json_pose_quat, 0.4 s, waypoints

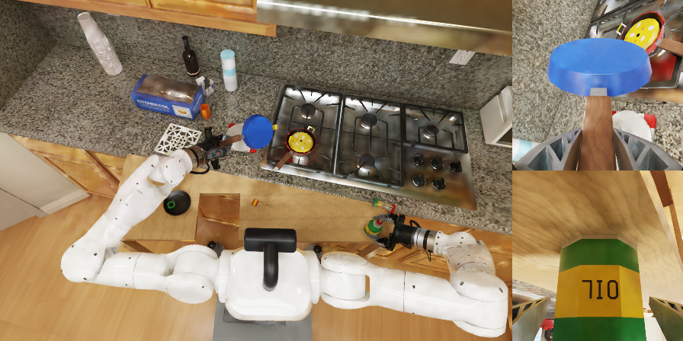R 235 -403 35, 41 70 -58, -87 50 -1, 75. L 469 148 241, 68 -55 -49, -67 -17 -73, 22. Camera -111 20 1102, 47 3 -88, 3 -100 -1
{"right": {"position": [0.235, -0.403, 0.035], "rotation": [0.399, -0.445, 0.769, 0.227], "gripper": 0.075}, "left": {"position": [0.469, 0.148, 0.241], "rotation": [0.078, -0.582, 0.638, -0.498], "gripper": 0.022}}

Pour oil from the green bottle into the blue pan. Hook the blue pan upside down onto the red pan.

{"right": {"position": [0.233, -0.403, 0.033], "rotation": [0.398, -0.444, 0.769, 0.230], "gripper": 0.084}, "left": {"position": [0.508, 0.122, 0.247], "rotation": [0.027, -0.699, 0.577, -0.422], "gripper": 0.000}}
